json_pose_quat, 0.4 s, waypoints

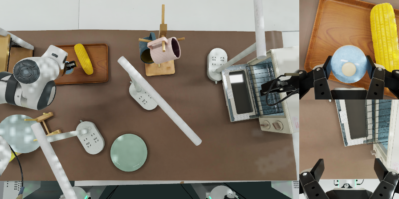R 534 -440 304, -15 0 -99, -2 -100 0, 88. L 703 401 77, 33 14 -93, 29 -96 -4, 64. Camera 456 -6 864, 11 0 -99, -1 -100 0
{"right": {"position": [0.534, -0.440, 0.304], "rotation": [0.001, 0.997, -0.008, -0.073], "gripper": 0.088}, "left": {"position": [0.703, 0.401, 0.077], "rotation": [0.048, -0.973, -0.141, -0.177], "gripper": 0.064}}

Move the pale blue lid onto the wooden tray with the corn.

{"left": {"position": [0.708, 0.420, 0.050], "rotation": [0.023, -0.978, -0.118, -0.173], "gripper": 0.024}}
